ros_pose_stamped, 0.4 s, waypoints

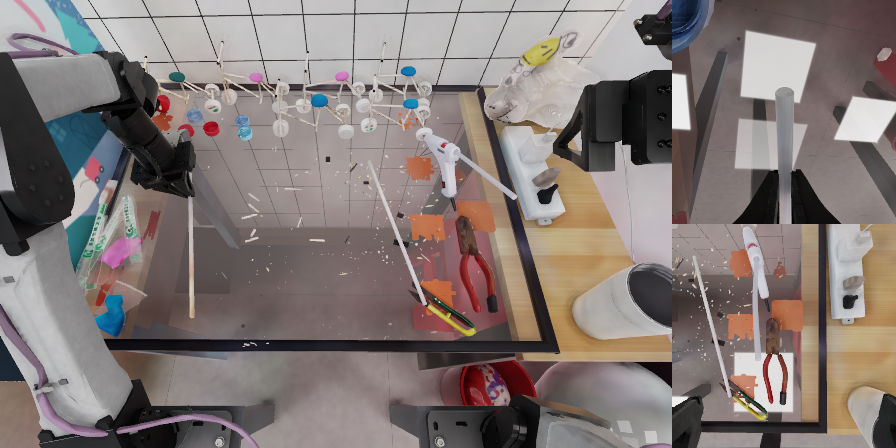R 272 -274 312, 45 0 -89, 1 -100 0, 90. L 403 278 14, -10 -15 -98, 20 -97 13, 6. Camera 60 -5 564, 45 -1 -89, 0 -100 1
right_pose: {position: {x: 0.2721, y: -0.2736, z: 0.3119}, orientation: {x: 0.973, y: 0.007, z: 0.232, w: 0.001}}
right_gripper: {position: 0.0896}
left_pose: {position: {x: 0.4027, y: 0.2785, z: 0.0143}, orientation: {x: 0.991, y: 0.097, z: -0.059, w: 0.072}}
left_gripper: {position: 0.0058}

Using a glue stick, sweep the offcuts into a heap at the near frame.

left_pose: {position: {x: 0.4077, y: 0.2685, z: 0.0593}, orientation: {x: 0.977, y: 0.184, z: -0.067, w: 0.089}}
left_gripper: {position: 0.0000}
